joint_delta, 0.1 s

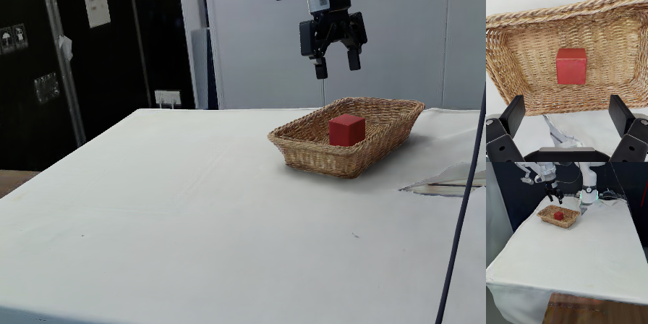R joints 3 -2 -34 -144 2 131 0, 352 -207 152, -14 14 -98, -55 -83 -4, 89. Camera 228 756 392, 30 -88 -38, -95 -29 -9

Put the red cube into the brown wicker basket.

R501489503493467490531500
